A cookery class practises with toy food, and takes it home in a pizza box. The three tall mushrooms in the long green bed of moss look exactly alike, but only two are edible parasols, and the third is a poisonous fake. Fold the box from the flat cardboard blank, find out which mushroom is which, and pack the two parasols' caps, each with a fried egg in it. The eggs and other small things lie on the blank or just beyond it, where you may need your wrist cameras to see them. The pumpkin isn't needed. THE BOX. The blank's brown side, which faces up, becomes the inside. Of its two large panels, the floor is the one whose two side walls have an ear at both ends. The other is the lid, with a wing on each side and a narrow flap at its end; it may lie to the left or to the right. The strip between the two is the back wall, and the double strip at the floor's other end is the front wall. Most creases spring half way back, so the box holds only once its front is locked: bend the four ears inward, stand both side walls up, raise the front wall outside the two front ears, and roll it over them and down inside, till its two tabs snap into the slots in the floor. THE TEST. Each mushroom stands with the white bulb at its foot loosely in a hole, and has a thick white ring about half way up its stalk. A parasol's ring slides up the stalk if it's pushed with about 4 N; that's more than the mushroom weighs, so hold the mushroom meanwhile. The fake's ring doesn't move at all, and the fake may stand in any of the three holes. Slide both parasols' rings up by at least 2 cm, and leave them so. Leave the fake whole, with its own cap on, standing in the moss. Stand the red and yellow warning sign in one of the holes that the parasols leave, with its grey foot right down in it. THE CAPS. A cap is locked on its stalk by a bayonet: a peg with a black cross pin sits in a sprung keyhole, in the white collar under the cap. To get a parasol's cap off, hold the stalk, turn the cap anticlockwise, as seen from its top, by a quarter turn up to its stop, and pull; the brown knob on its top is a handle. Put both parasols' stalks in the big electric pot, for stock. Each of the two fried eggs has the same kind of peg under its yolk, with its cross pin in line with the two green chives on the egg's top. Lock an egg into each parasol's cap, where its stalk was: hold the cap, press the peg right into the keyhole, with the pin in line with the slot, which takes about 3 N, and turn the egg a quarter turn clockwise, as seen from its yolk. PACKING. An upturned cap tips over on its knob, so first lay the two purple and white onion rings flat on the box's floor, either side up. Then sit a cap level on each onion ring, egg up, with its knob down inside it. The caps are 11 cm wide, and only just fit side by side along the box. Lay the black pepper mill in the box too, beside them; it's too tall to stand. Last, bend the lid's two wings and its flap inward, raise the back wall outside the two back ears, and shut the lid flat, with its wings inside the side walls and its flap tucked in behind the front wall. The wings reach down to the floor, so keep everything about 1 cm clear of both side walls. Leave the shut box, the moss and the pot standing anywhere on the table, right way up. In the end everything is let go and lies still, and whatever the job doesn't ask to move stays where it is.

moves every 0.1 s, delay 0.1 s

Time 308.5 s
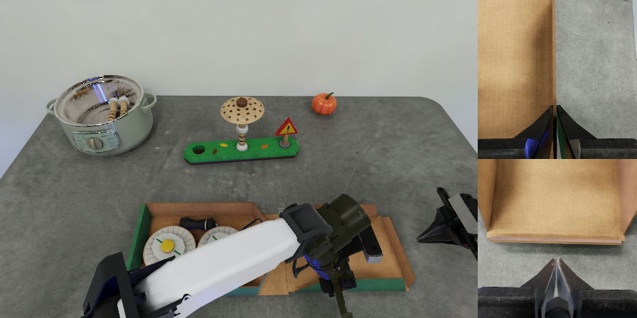C549 R594634310443582500501500600000 L550637291548587489500488401002

L498503499
L498503499
L498503499
L499503499
L498503499
L496495500501500495499
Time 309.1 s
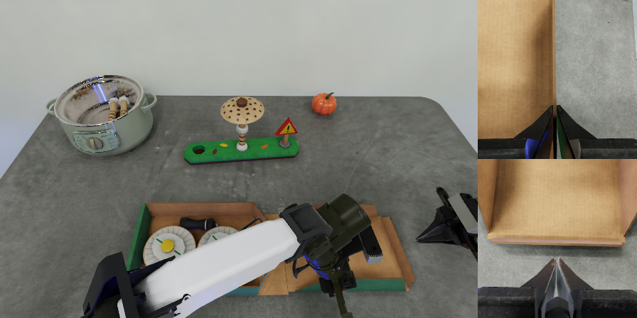C549 R594634310443582500501501600000 L550637291548587489500488401002

L493487500501500488499
L492476501500499480499
L494468504500499474499
R498487501 L493464505501499471499
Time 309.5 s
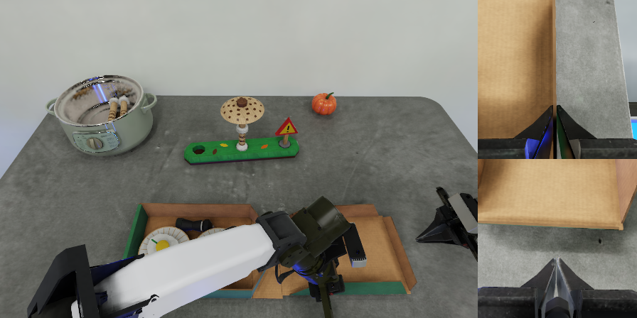C549 R594634310443582500501500600000 L545631288562577488496488401002

R495473503500501501500 L491464505501499470499
R480465508502505503500 L488466505501498470499
R466464511503509505500 L486467505501498470499
R456465513503510508500 L485471505501499471499
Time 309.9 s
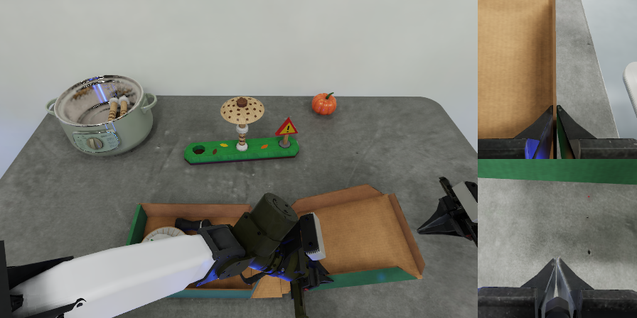C549 R589625312441581503503499600000 L539623289583555489493490401002

R455465512504511509500 L484473505500499472499
R454465509504511510500 L484475505500499474499
R454464507504511511500 L484476504501498476499
R454464503502509513500 L485479504501498477499
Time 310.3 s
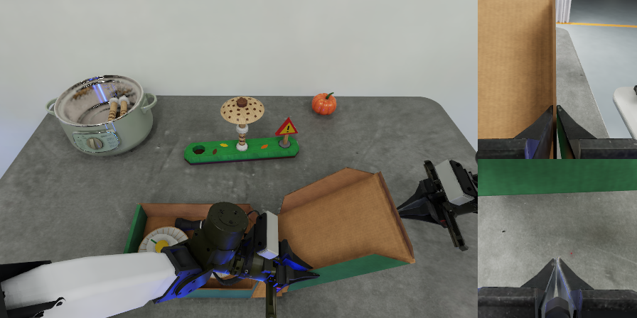C549 R569610315431571515517496599000 L531616289597523489491492401002

R455464500502508514500 L485481504501498478499
R455464495501506515500 L486484503501499480499
R456463492501505515500 L486485502501499482499
R465469492500504513500 L492488502501500488499
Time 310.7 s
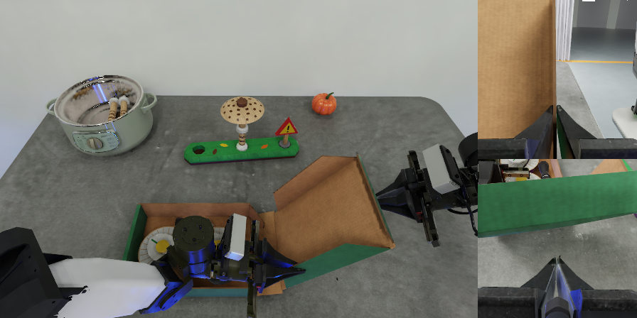C549 R551597312420557520524499597000 L526613290600501491491495401002

R474475493500503510500 L497489501501500493499
R488487498500502506500 L500492500501500497499
R495493500501501503500 L500493499
R496494501501500503500 L501495499
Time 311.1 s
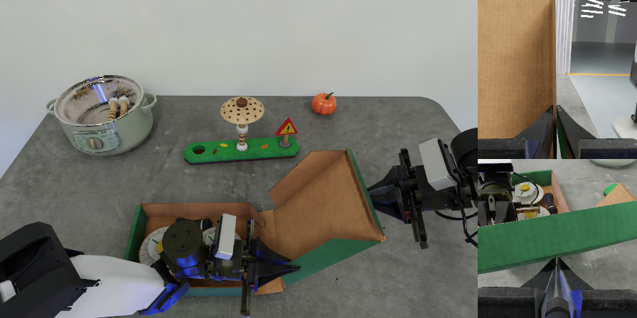C549 R545593311417552521526503597000 L525612291600497491491495401002

R496494501 L501495499
R497494501 L501495499
R497494501502500502500 L501495499
R497494501502500502500 L501495499
R497494501502500502500 L501495499
R497494501 L501496499
R497495501 L501497499
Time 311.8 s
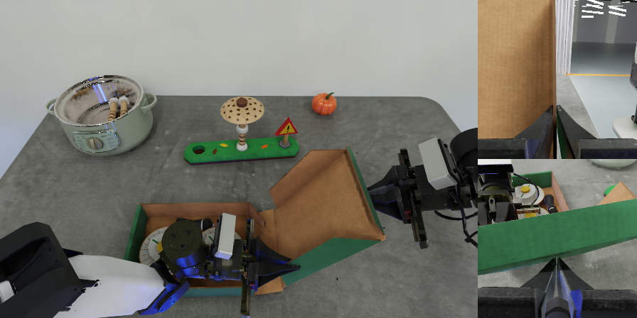C549 R545592311417552521526503597000 L525611291600496491491495401002

R497496501 L501498499
R498496501 L501498499
R498496501 L501498499
R498496501
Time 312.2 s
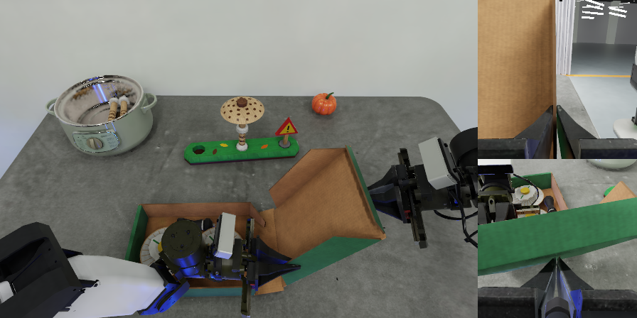C549 R545592311417551521526503596000 L525611291600496491491495401002

R498496501
R498496500
R498497500
R498497500
R498496501
R499496501
R499496501
R498497500
R498497501
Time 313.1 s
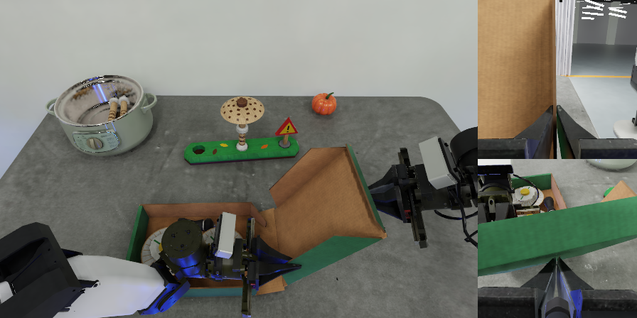C549 R545592311417551521526503596000 L525611291600495491491495401002

R499497501
R499497501
R499497501
R499497501 L499501499500500500525
R499497501 L500501499500500500524
R499497501 L499502502499499500517
L498504506
L498504506498498501500
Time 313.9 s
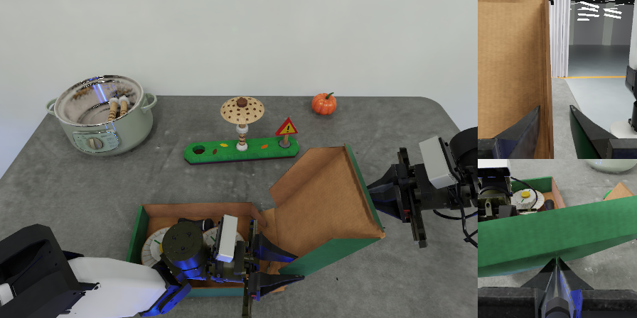C549 R544591311416550521526503597000 L526609289599494489489497401025

L498505506498498502500
L498505506497498502500
L480504506497498502500
L463501506497498502500
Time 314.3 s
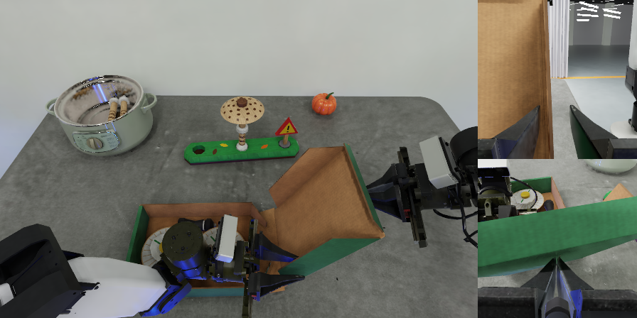C549 R544591311416550522526502597000 L524610288599494488488498401025

L451499513498495503500
L450499519498493505500
R485495501 L457505529499490510500
R470490503 L464510538499488514500
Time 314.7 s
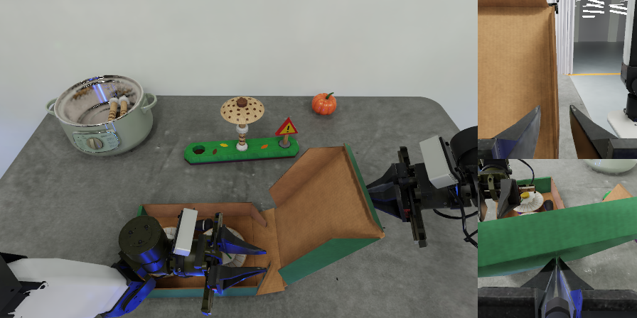C549 R542590311416550521526502597000 L506607294600498495495500400025

R459485505 L465514539498487516495
R458486507 L464515535497487517495
R453491507499502498500 L460514527497488517494
R450495506499502496500 L457513522496489518500
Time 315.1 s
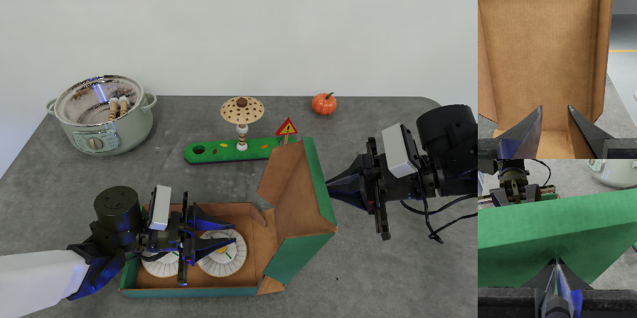C549 R524585311415550519523502597000 L494608306598516509509502400020

R447501506498503494500 L454511514496490517495
R446504506498503492500 L453510507495491517500
R446512506498504490500 L452509498494492516495
R447519506498504489500 L451508491493493516500
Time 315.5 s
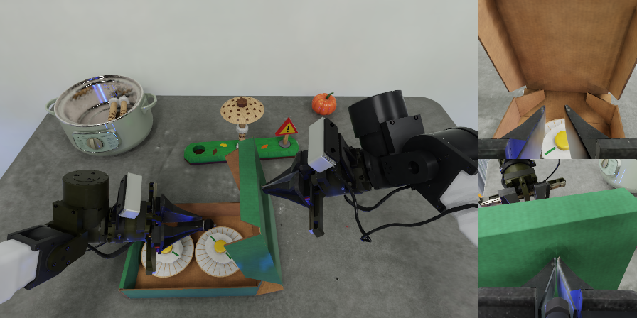C549 R502586310420557517522503597000 L478608309592534518518503402015

R450522506498504488500 L449510488493494516495
R452523506499503488500 L447512489493494516500
R456524506499503489500 L443522500493493517500
R459525506499503489500 L440529510493492518500
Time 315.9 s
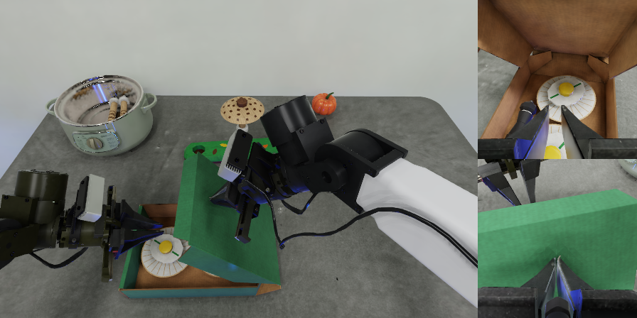C549 R483594310429569514523503597000 L459609307583551522524503403010

R463527506499503489500 L437533513493492517500
R466530505499503489500 L437534509492493516500
R471533504499503489500 L449527503493496512490
R475534504499503490500 L461521498493498509490
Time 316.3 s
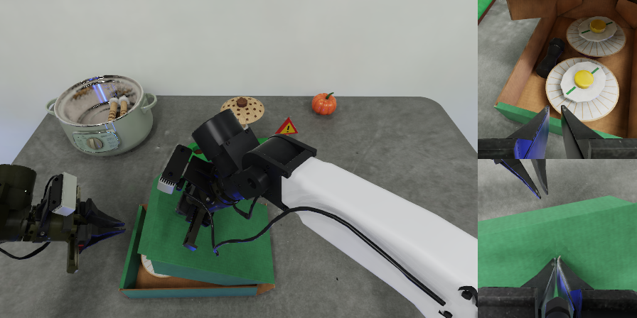C549 R468604310438578513524503597000 L438620313570567525532502405002

R480533504500502491500 L478511495494499505500
R483533504500502492500 L489506495496499502500
R487531504500502493500 L496503495496498501500
R489530505500502494500 L496503496496498500500
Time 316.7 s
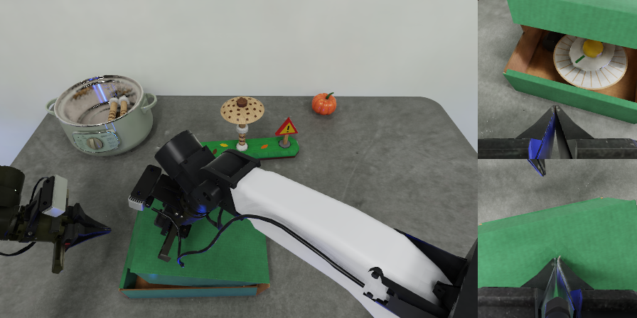C549 R461616310446583511524503597000 L433622313568570523531502405000

R492526505501501495500 L496503496496498500500
R494522505502501496500 L496503496496498500500
R496520505502501497500 L496503496496497500500
R496520506502501497500 L496503496496497500500
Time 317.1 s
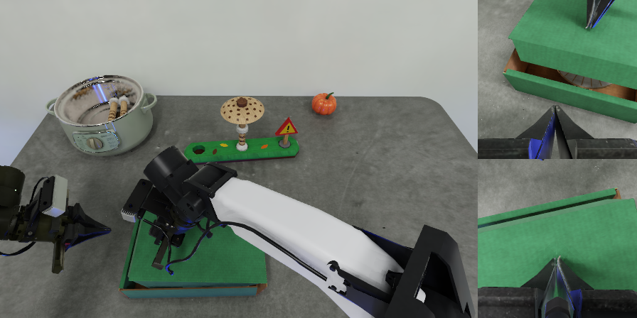C549 R459623310450586510525503597000 L433623313568570523531502405000

R497520506501501497500 L498502496497498500500
R498519505501501498500 L498502496497498500500
R499512505 L498503496497498500500
R499506505 L498503496497498500500
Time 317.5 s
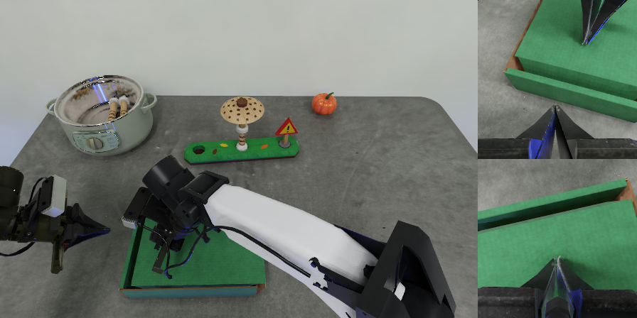C549 R458629310451587510524503597000 L433623313568570523531501405000

R500505504 L498503497497498500500
R500505504 L498502497497498500500
R500505504 L498502497497498500500
R500505504 L498502497497498501500
R500505504 L498502497497499501500
R500505504 L498502497497499500500
R500505504 L498502497497498500500
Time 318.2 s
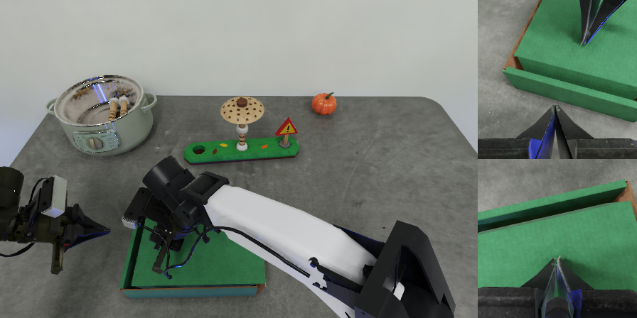C549 R458629310451587510525503597000 L433623313567570523532501405000

R500505504 L498502497497498500500
R501505503 L498502497497498500500
R501505502 L498502497
R502504502 L498502497
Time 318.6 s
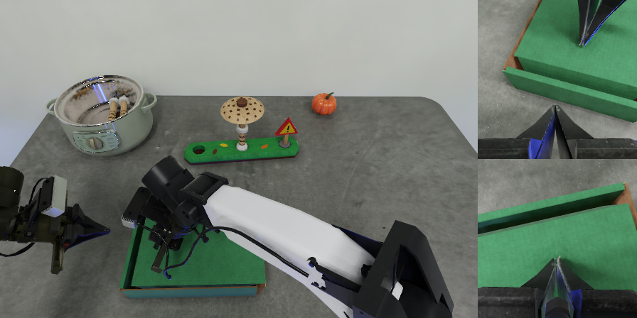C549 R457629310451586511525502597000 L433623313567570523532501405000

R502504501 L498502497
R502504501 L498502497
R502504501 L498502497
R502504501 L498502498
R502505501 L499502498
R502504501
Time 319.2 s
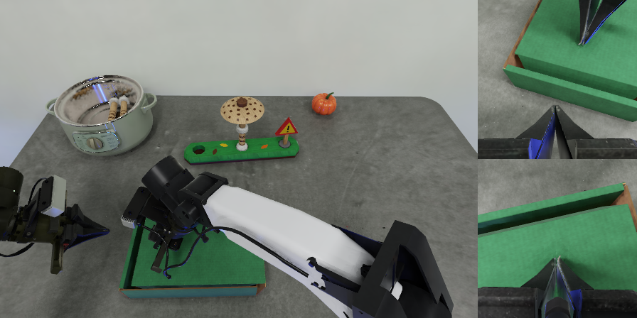C549 R457629311451586511525502597000 L432623312567571523533500405000

R502504501
R502504501
R502504501
R502504501
R502504501
R510492502
R518480503
R538479504501499500500
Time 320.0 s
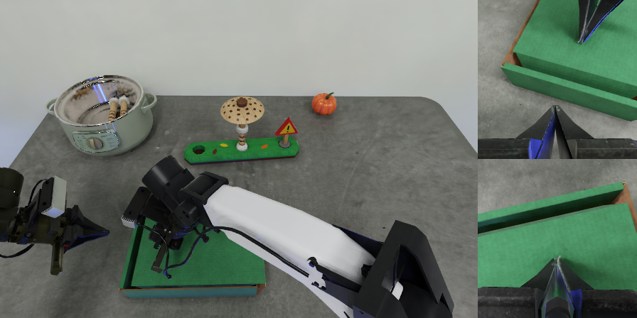C549 R461628311453588511526502597000 L432623312567571523533499406000

R549481504501496503500
R558486506501494505500
R561489506502492506500
R563489505502491506500
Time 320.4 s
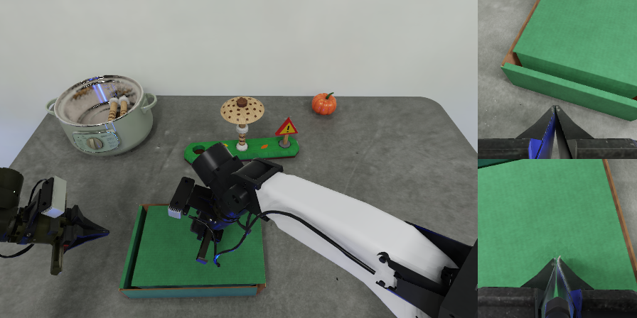C549 R480625313452587510524502597000 L432623312567571523533499406000

R563489505502491507500
R561490503502491506500
R558491502502491506500
R540500499502492505500
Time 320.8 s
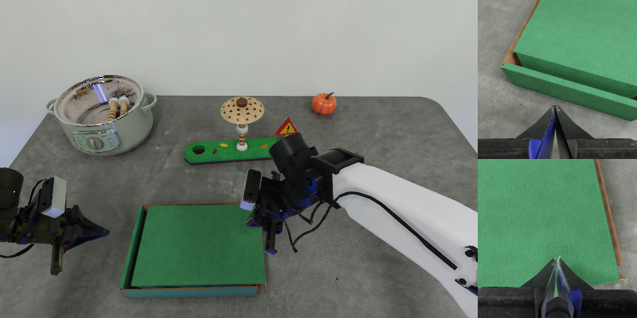C549 R506624316448585507518502598000 L432623312567571523533499406000

R525510498501493505500
R506519497501494504500 L504514497
R497523500502497504500 L508529494
R486514500502498504500 L513528496
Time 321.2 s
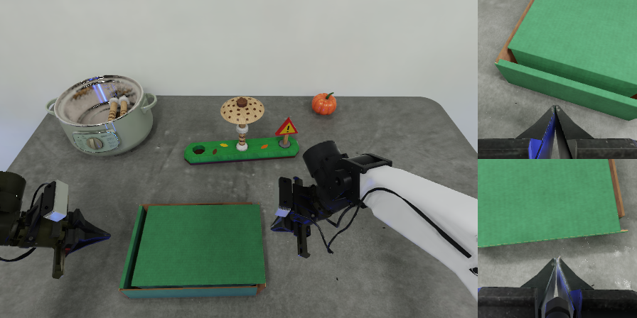C549 R516631315446584504512503599000 L433627310567571522533497406000

R480502500502499504500 L514520501
R476494500502499504500 L515509505
R477494499 L516504505
R478495499 L516501505
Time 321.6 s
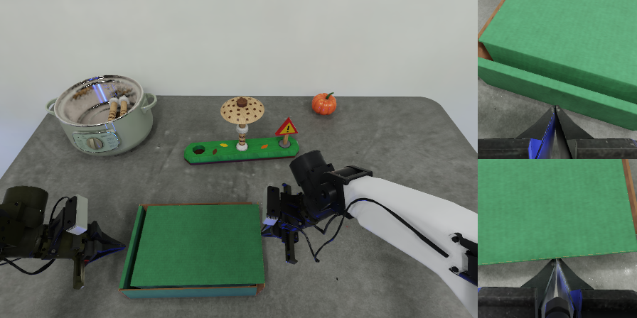C549 R510635315445584505511501599000 L439634309567571521533498406000

R477493498500499503500 L515501504
R480492498500498505500 L514499502
R483490497500497507500 L513496500502503496500
R485489497500497507500 L513495499501504495500
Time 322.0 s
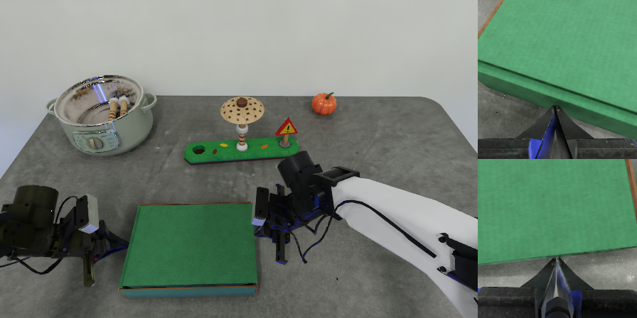C549 R508636315449586506513501599000 L440636311563574524536499407000

R485489497501497507500 L513495499501504494500
R485489497501497507500 L513495499501504494500
R485489497501497508500 L513494499501504494500
R485489497500496508500 L513494498501504494500
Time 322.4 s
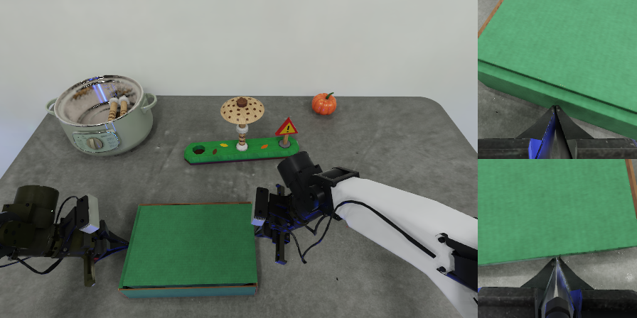C549 R508636315449586506514501599000 L440636311562574524536499407000

R485489497500496508500 L513494498501504494500
R485489496500496508500 L513494498501504494500
R485488496501496508500 L513494498501504494500
R485488497501496508500 L513494498501503494500
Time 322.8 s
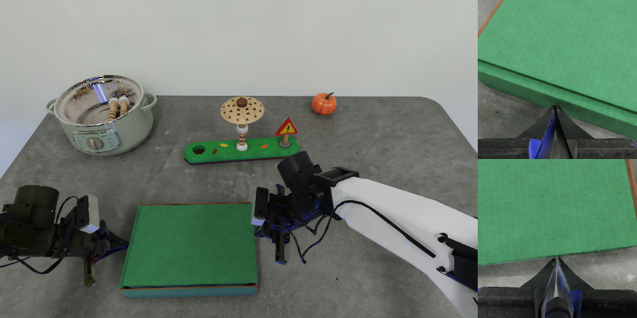C549 R508636315449586506514501599000 L440636311562574524536499407000

R485488497501496508500 L513494498501503494500
R484488496500496508500 L512494498501503494500
R483488496500496508500 L511494498501503494500
R483487496500496509500 L511494498501503495500
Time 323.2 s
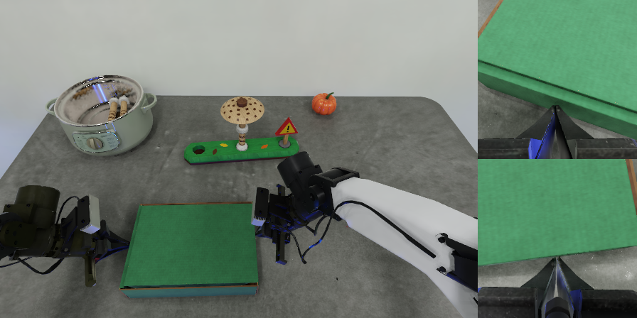C549 R509637315450586506514501599000 L440636311563574524536500407000

R483487496500496509500 L511494498501503495500
R483488496500496509500 L511494498500503495500
R483488496500496509500 L511494498501503494500
R483488496500496509500 L511494498500503494500
R483487496500496509500 L511494498500503494500
R483487496500496509500 L511494498500503494500
R483488495500496509500 L511494498501503494500
R500500500500500500500 L500500500500500500500
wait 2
R499498500
R499498500
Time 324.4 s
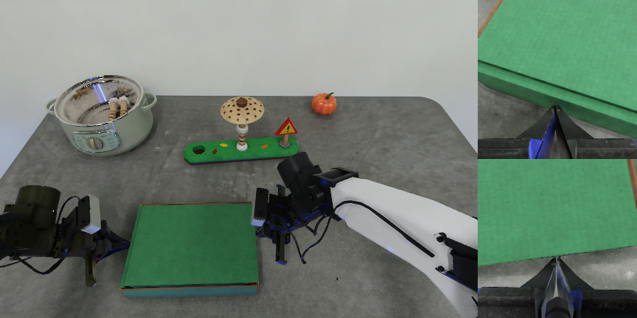C549 R509637316451587507514501599000 L440636311563574524536500407000

R511496501 L489498499
R524495502 L478495498
R531488502500500500514 L472486498500500501514
R530481501500500499510 L472480498500499503512
R524464499500499500533 L476466497500500503534
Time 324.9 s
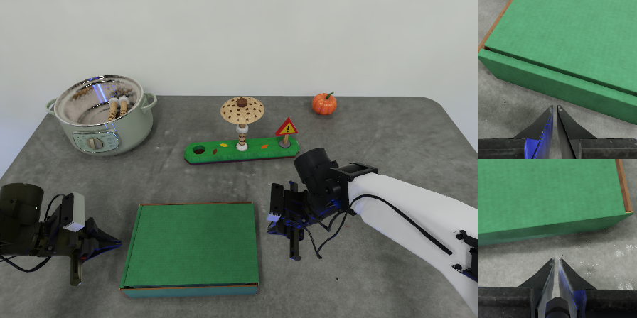C549 R517633317450586507515500599010 L434630310565572524535499406011

R523452498499499499526 L478457497500500503526
R518456496498499499528 L482463496499500503527
R515467494497500499515 L485473494498499503515
R510485493497500499508 L489488495498499503508
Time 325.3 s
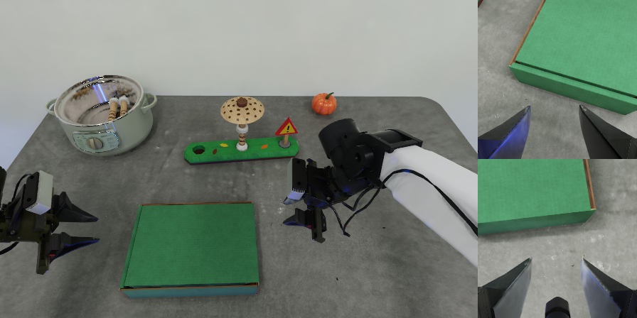C549 R523617318449586508514499599048 L429615311565572525535501406048

R507495495 L492497497498499503500
R504500496 L493503498499499503500
R504500497 L493502499500499503500
R503500498 L493502500500499503500
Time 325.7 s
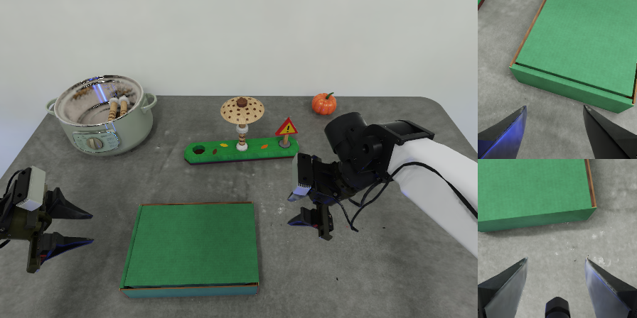C549 R524616318449586507514500599049 L429614310565572523534500406050

R503499498 L493503499499499503500
R503499498 L493503499499499503500
R504499498 L492502500500499503500
R503499498 L492502500500499503500
R503499498 L493502500500498503500
R503499498 L493502500499498503500
R503499498 L493502500499498503500
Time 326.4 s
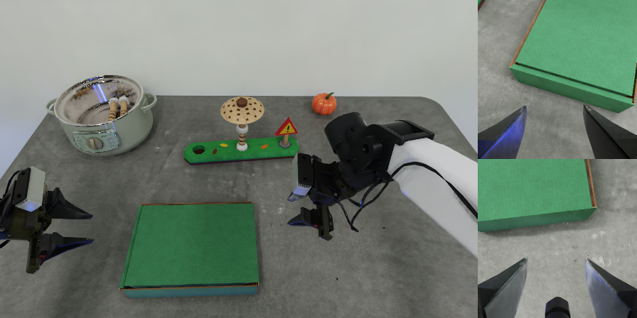C549 R524615318449586507514500599049 L429614310565572524534500406050

R503500498 L493503499499499503500
R503500498 L493502500500499503500
R502499499 L493502500499498503500
R502499499 L493502500499498503500
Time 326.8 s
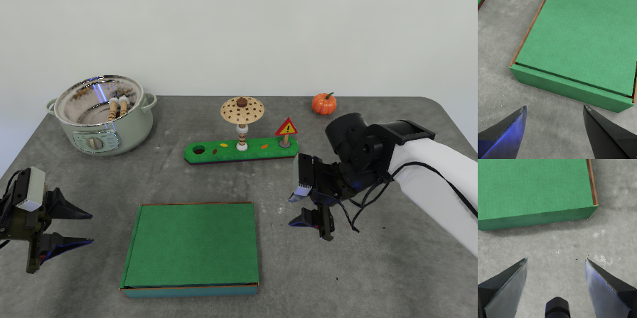C549 R525615317450586506514501599049 L429614310565572524534500406050

L493502500499498503500
L493502500500499503500
L493502500500499503500
L493502500499499503500
L493502500499498503500
L493502500500498503500
L493502500500498503500
L493503499499499503500
L493503499499499503500
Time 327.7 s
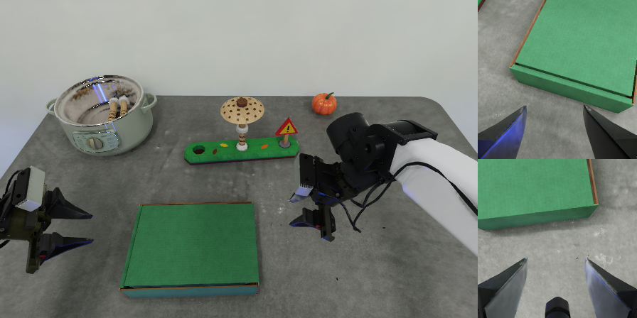C549 R525615317450586506514501599049 L429614310565572524534500406050

L493503499499498503500
L493502500500498503500
L493502500499498503500
L493503499499499503500
